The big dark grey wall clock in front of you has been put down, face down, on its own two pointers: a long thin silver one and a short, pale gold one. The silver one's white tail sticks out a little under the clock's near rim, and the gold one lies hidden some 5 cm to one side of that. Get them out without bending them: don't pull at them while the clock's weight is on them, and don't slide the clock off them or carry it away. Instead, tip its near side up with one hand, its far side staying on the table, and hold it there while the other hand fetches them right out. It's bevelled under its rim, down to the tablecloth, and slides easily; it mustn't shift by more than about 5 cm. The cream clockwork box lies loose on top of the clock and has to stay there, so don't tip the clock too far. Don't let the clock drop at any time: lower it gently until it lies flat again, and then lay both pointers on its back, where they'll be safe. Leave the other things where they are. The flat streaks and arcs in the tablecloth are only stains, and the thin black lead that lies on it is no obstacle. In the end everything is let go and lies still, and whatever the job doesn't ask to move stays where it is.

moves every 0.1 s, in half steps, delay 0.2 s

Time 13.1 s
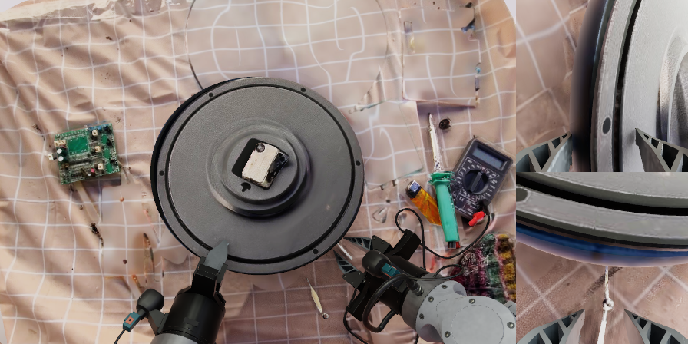C583 R532680247449576540562501578023e580562186 L491666244525569568520428566037e454564151

hold
hold
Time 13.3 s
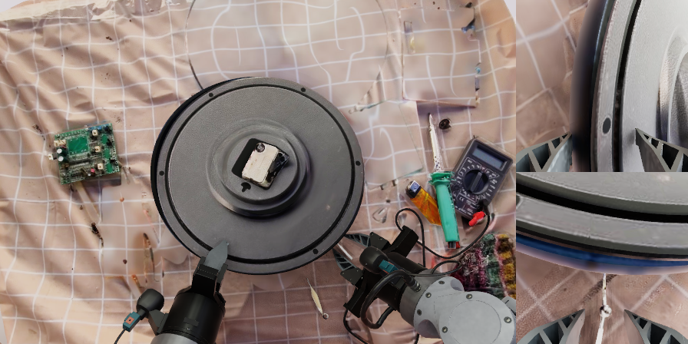C583 R532680247449576540562500578023e580562187 L491666244525569568520428566037e454564151

R498508503
R493516510
R491516511
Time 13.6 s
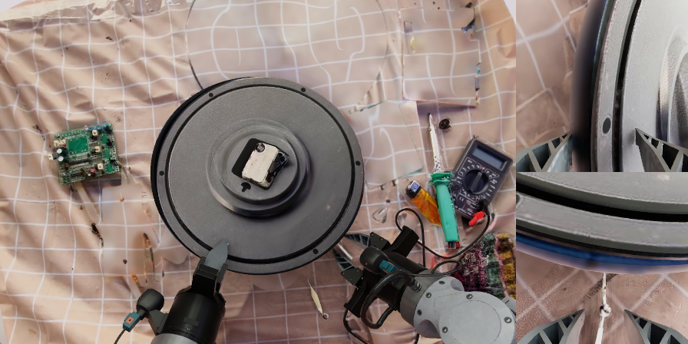C583 R532680247449576540562500578023e579563187 L491666244525569568520428566037e454564151

R491510511
R495504504
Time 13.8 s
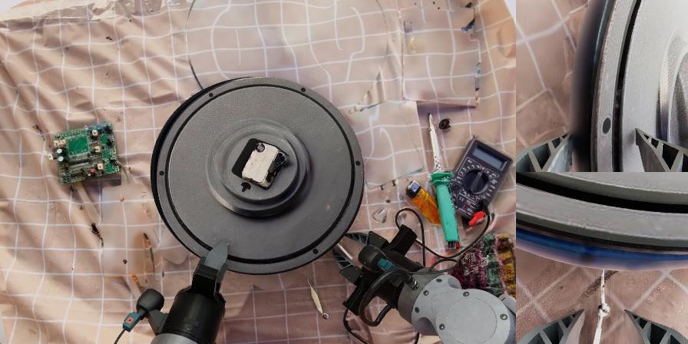C583 R531682247449576540562500578023e577563188 L491666244525569568520428566037e454564151

hold
hold
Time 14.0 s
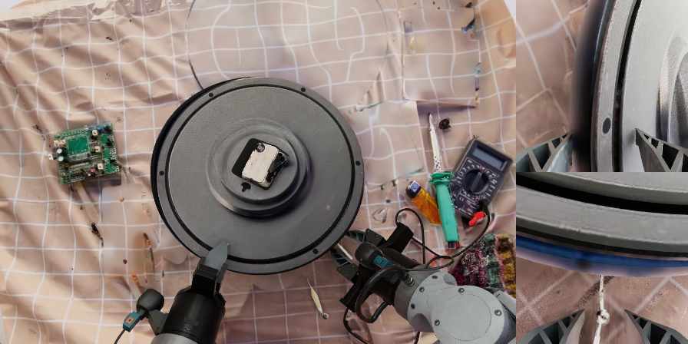C583 R531682248449576540562500578023e575564189 L491666244525569568520428566037e454564151

hold
R500500500501500498482
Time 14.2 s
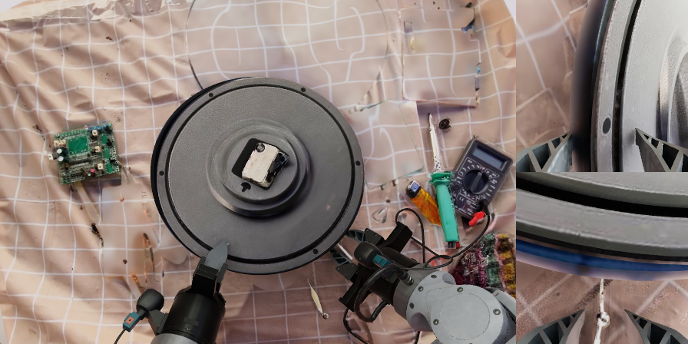C583 R531682248449576540562500578023e575564190 L491666244525569568520428566037e454564151

R500500500501500498482
R501502498500502500491
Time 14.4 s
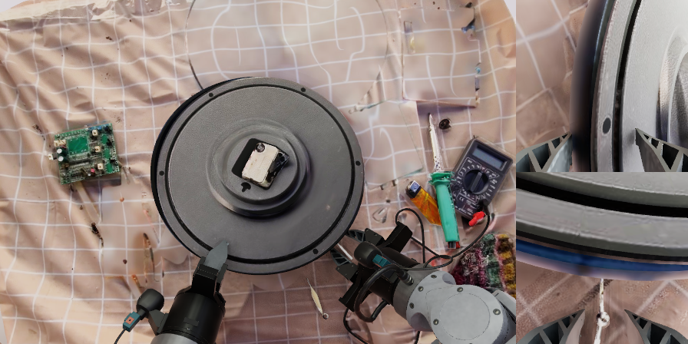C583 R530682248449576540562500578015e575564189 L491666244525569568520428566037e454564151

hold
hold
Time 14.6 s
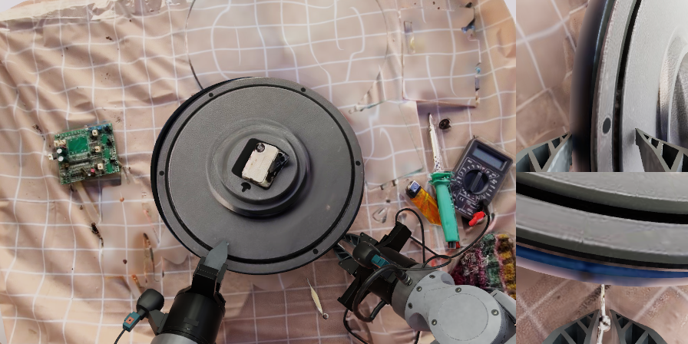C583 R530682248449576540562500578005e575564189 L491666244525569568520428566037e454564151

hold
R503502499498500499506
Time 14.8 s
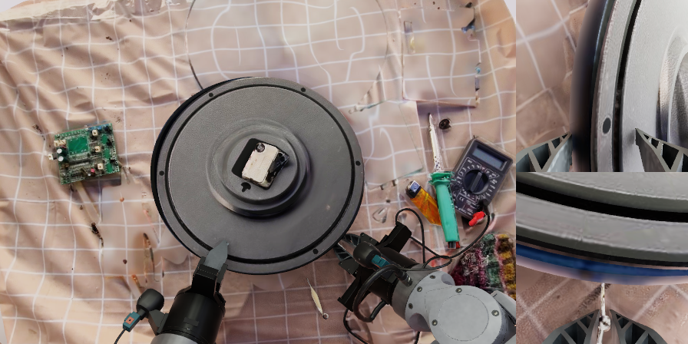C583 R530682248449576541562500578005e575564189 L491666244525569568520428566037e454564151

hold
R509498494
R516494487
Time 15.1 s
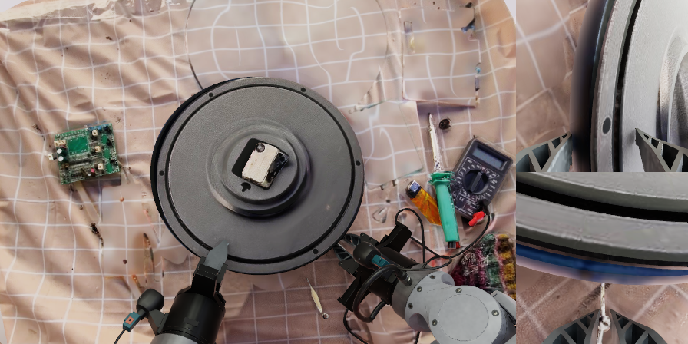C583 R530682248449576540562500578005e575564189 L491666244525569568520428566037e454564151

R540490469
R557486458
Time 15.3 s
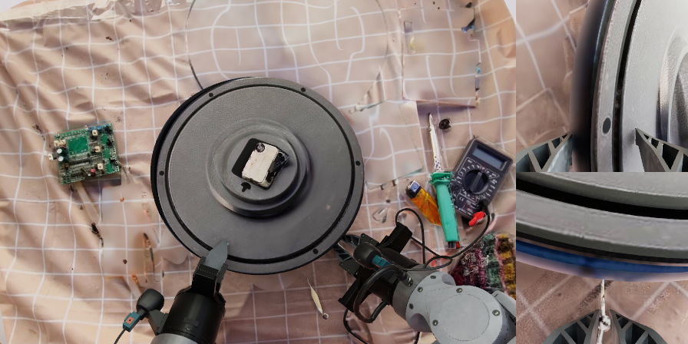C583 R531682247450577540562500578005e576563189 L491666244525569568520428566037e454564151

R576486447
R580482441
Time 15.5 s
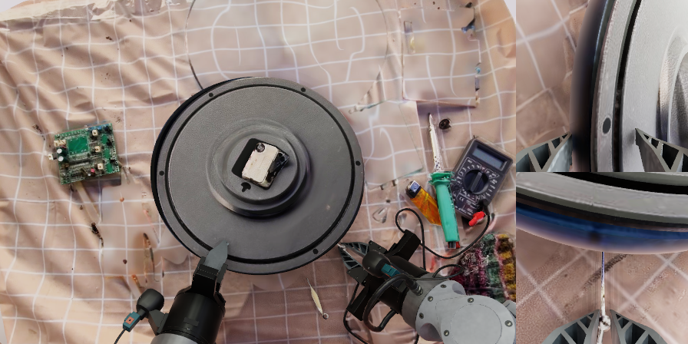C583 R535681244450577540562500578005e580562186 L491666244525569568520428566037e454564151

R574472446
R565464452
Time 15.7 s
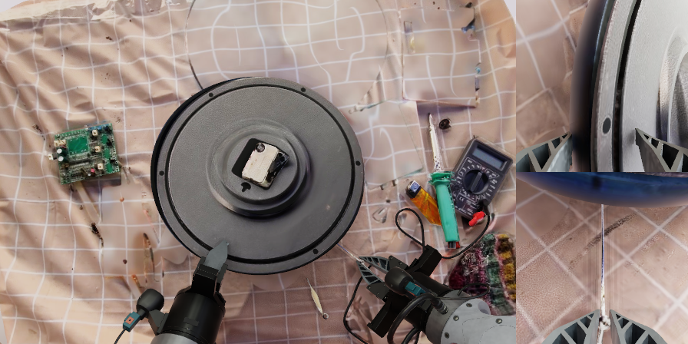C583 R542680239450577540562500578005e586560182 L491666244525569568520428566037e454564151

R543466471
R527476482
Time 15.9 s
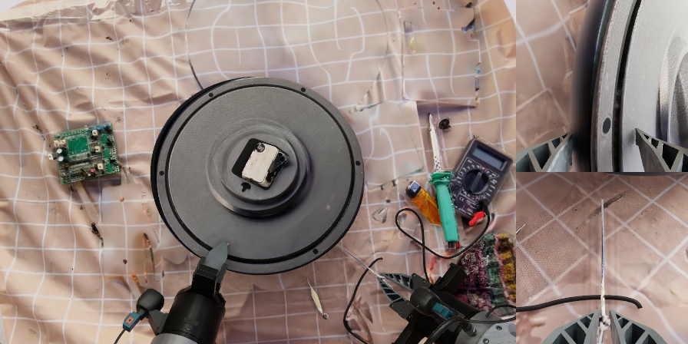C583 R549677233450577540562501578005e592557178 L491666244525569568520428566037e454564151

R509486494
R504494501
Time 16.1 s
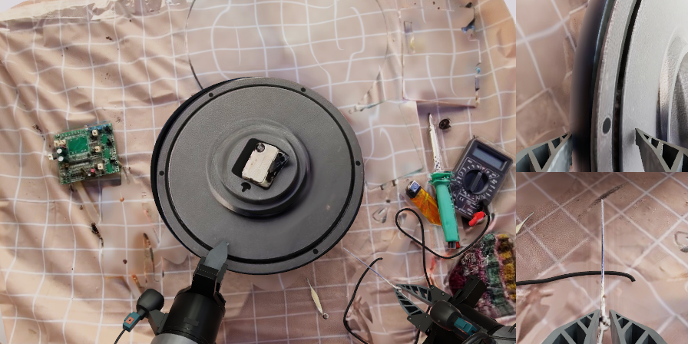C583 R553674230450577540562500578005e596554176 L491666244525569568520428566037e454564151

R499496504
R498496506
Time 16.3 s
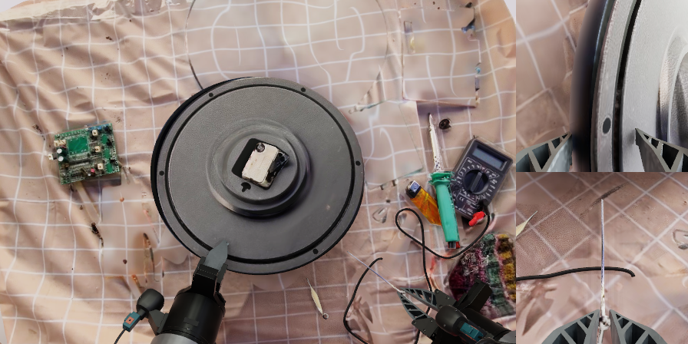C583 R554674229450577539562500578005e597553175 L491666244525569568520428566037e454564151

R498496506
R499496504
R498498503
hold
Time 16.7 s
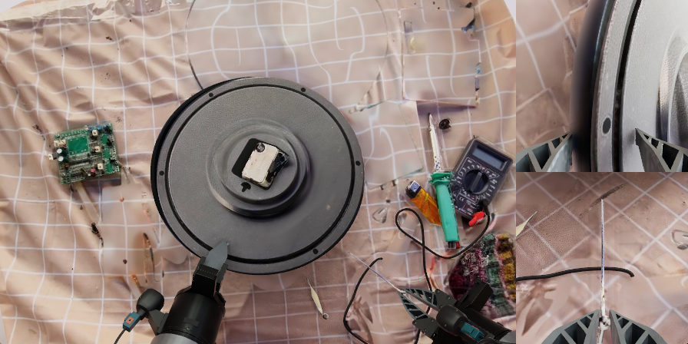C583 R554673229450577540562500578005e597552175 L491666244525569568520428566037e454564151

hold
L500506500
L501512498503500499490
L499522494507500497490
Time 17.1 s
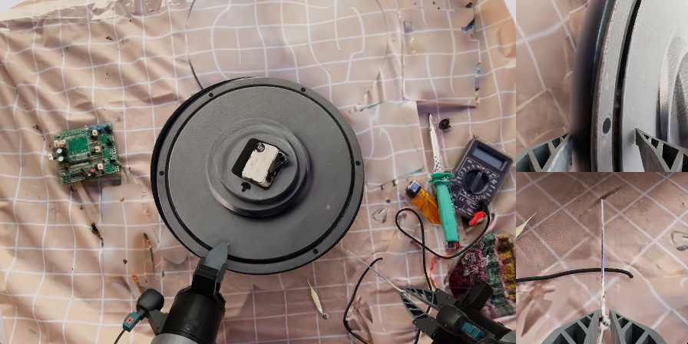C583 R554673230450577540562500578005e597552175 L491666244525569568520427566037e454564151

L501530491508500498490
L499534490510500499490
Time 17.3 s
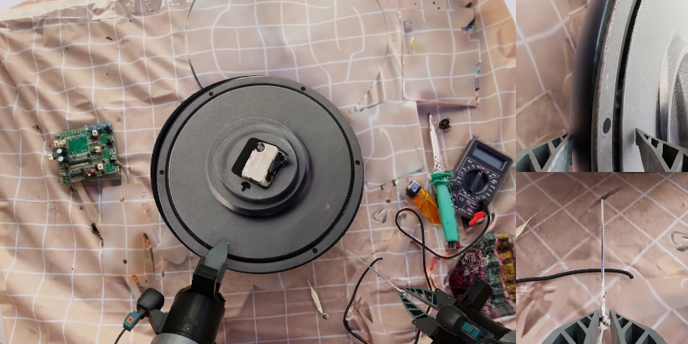C583 R553673230450577540562500578005e597552175 L491667244525567570520426564037e454565152

L501534491510500499490
L501534491508500498490
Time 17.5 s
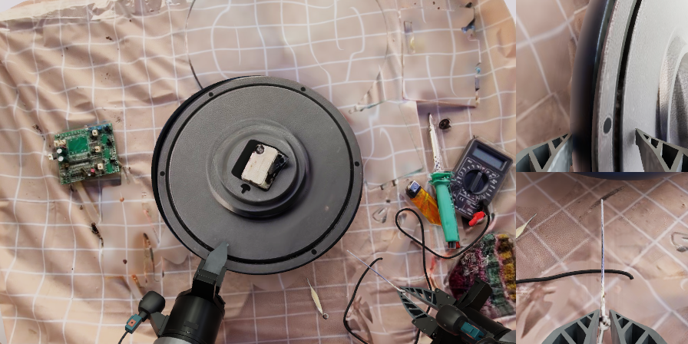C583 R553673230450577540562500578006e597552175 L490670244526564572520423561037e455566155

L500532493508500498490
L500528493506500499490
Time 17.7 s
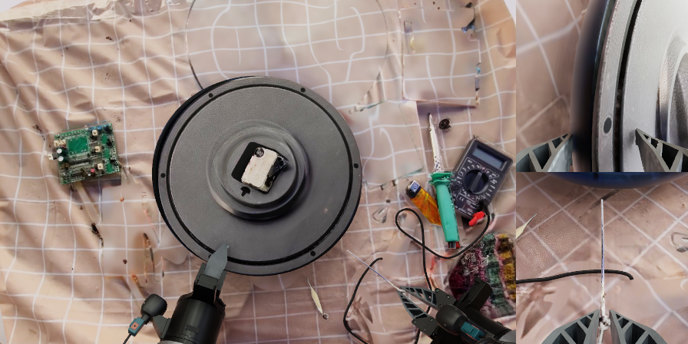C583 R553673230450577540562500578006e597552175 L490673243526561575519420557037e456567159

L502524494504500498490
L502518494
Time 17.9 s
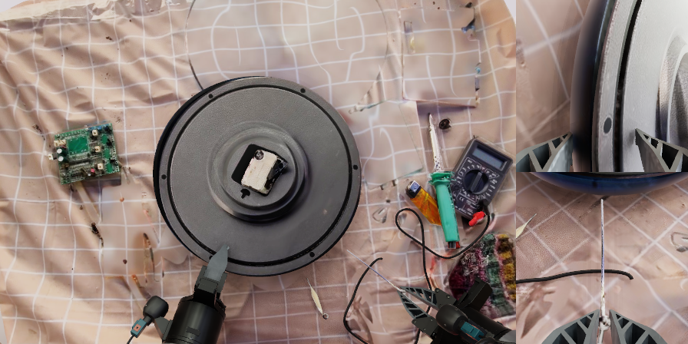C583 R553673230450577540562500578006e597552175 L490675243526558577519418554037e457568163

L501514496502500501490
L501510496
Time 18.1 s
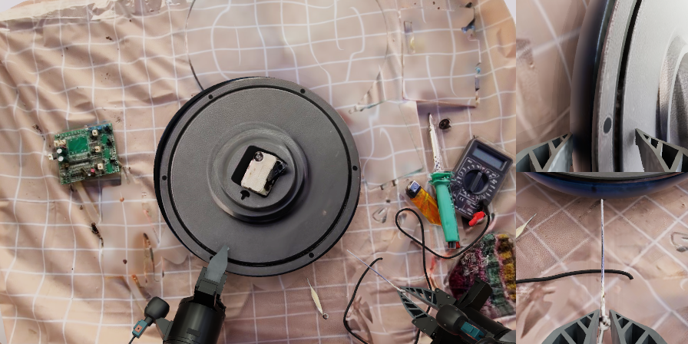C583 R553673230450577540562500578006e597552175 L490677243527556578518417553037e458568168

L502510494
L502506494
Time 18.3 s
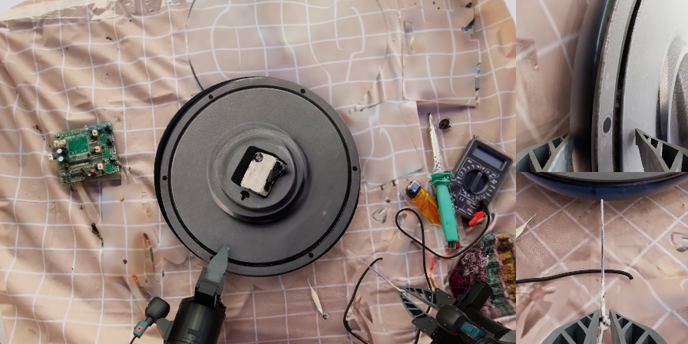C583 R553673230450577540562500578006e597552175 L490678243527555579518416552037e459568171

L503504495
L503504495
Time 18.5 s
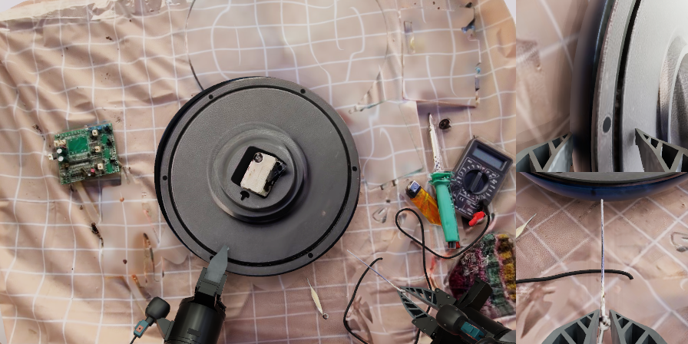C583 R553673230450577540562500578006e597552175 L490678243526555579518416552037e460568172

L502504494
L501504496
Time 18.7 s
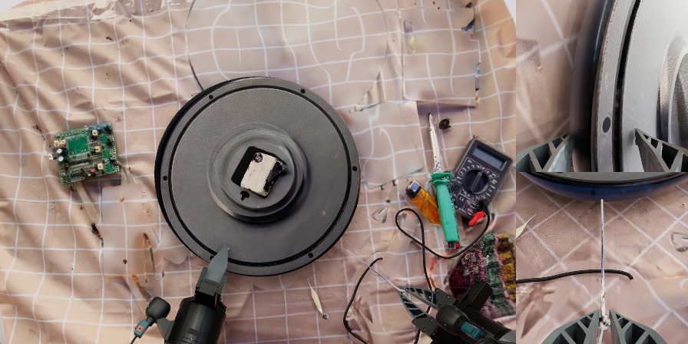C583 R553673230450577540562500578006e597552175 L490678243526555579518416552037e460568172

L501502496
L501502496
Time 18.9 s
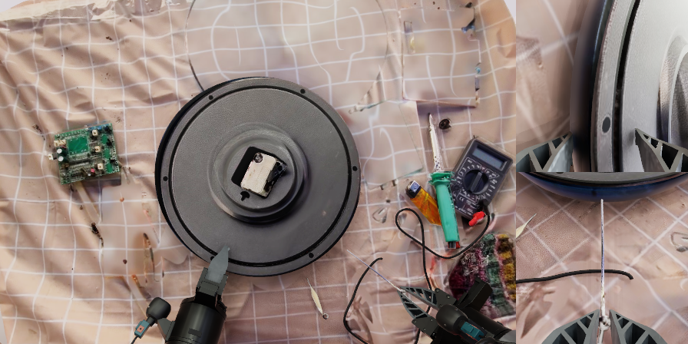C583 R553673230450577540562500578006e597552175 L490678243526555579518417552037e460568172

hold
hold
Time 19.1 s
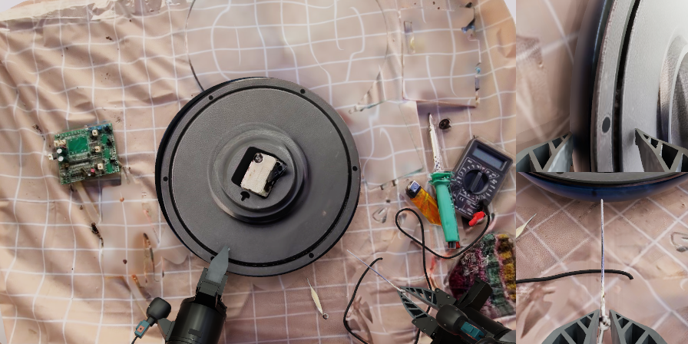C583 R553673230450577540562500578006e597552175 L490678243526555579518417552037e460568172

hold
R497488505 L499500497500500500514
R494478508 L499496497500500500506
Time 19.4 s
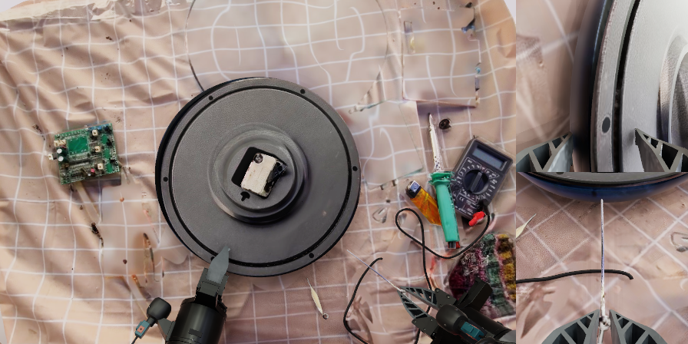C583 R553673230450577540562500578006e597552175 L490678243526555579518417552037e460568172

R480470534501512498500 L499496494
R468468556501524498500 L495500489
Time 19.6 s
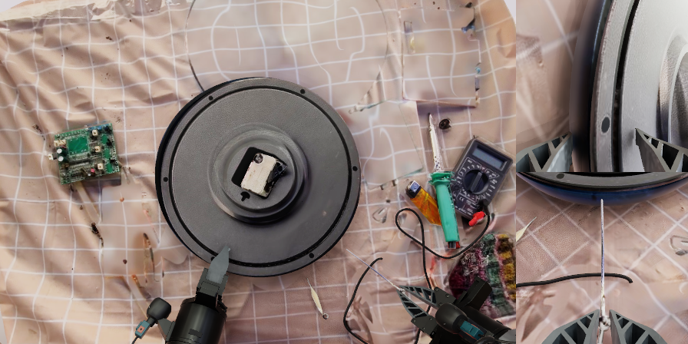C583 R553672231450577540562500578006e598552175 L491678243526555579518416552040e460568172

R438474586503540499500 L492500490
R425490606501552498500 L492500490
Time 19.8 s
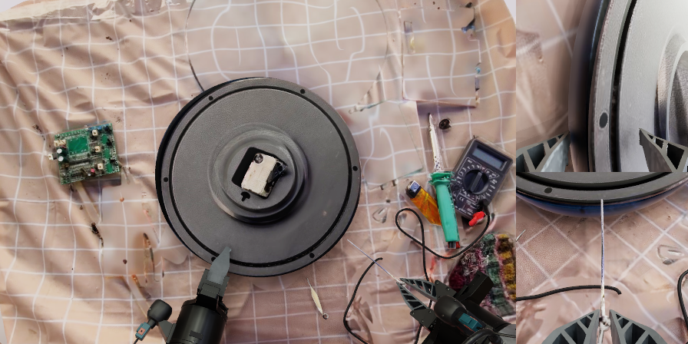C583 R551669235454577543567499574006e599551174 L491678242527555579518417552042e460568170

R406494616500556500500 L491498484
R406494620503558499500 L488496478
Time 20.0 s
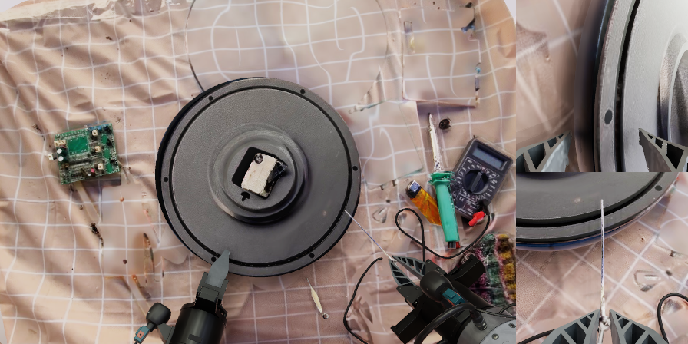C583 R546668247466578552581496558006e594555175 L490678240527555579518417552041e459568169

R415504602502546501500 L482478462
R426516583501536503500 L477462451
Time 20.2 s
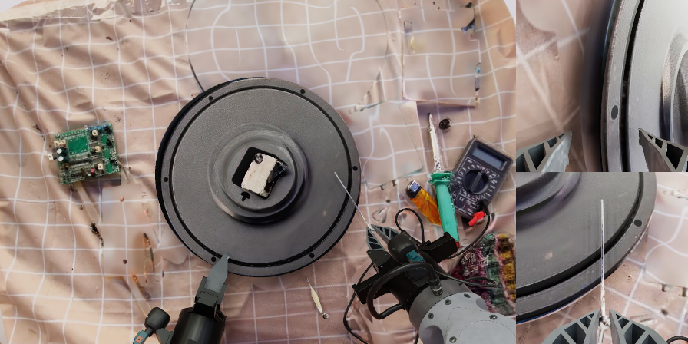C583 R540668256476578557589495544006e587559176 L490678239527556579518417552041e459568167

R455518557500520500500 L477440441
R466514533501506503500 L478428442
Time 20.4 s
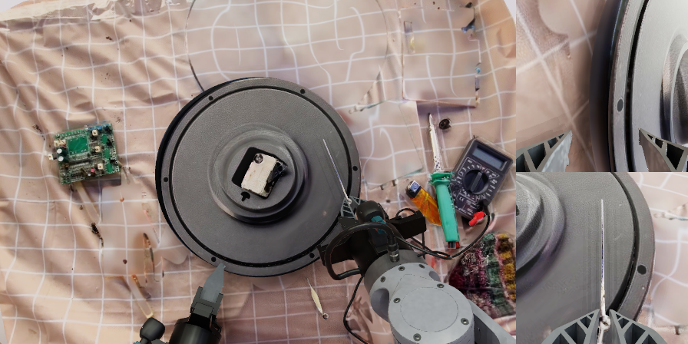C583 R533669265485578561595495530006e576564180 L488676234526556579518417553041e457567160

R487512516 L482424452
R495510504 L483430460
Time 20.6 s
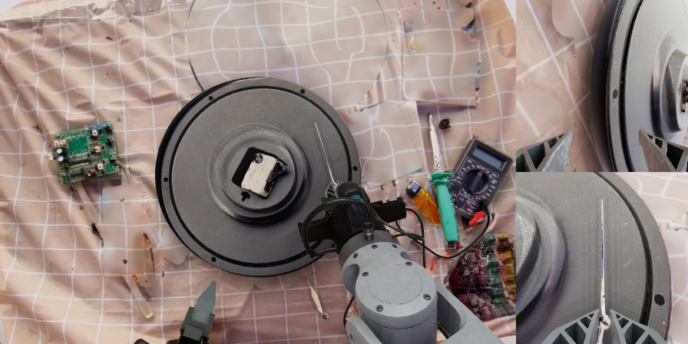C583 R529670270488578562597495525006e569566184 L486670228526556579519417553041e453563149

R496504499 L488448478
R497502498 L493466488
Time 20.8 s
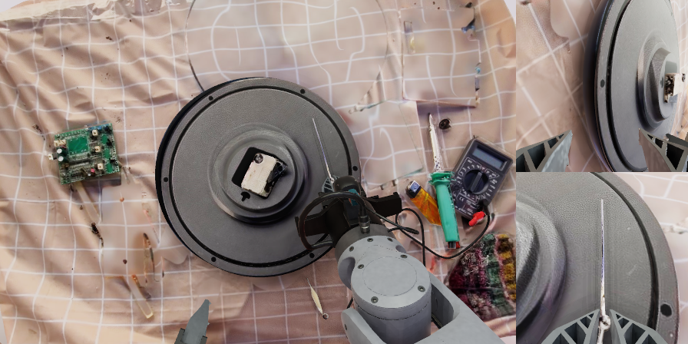C583 R528671272488578562597495524006e568566185 L484663223526556579518417553041e451559140

L496482499
L496492502
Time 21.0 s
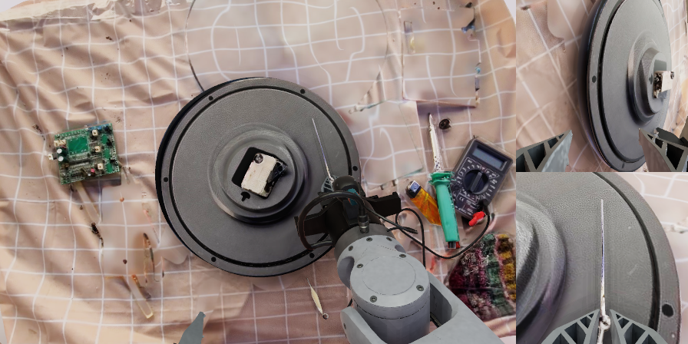C583 R528672272488578562597495524006e567567186 L484659221526556579518417553041e449556135

R497500498 L498494506
L498494506
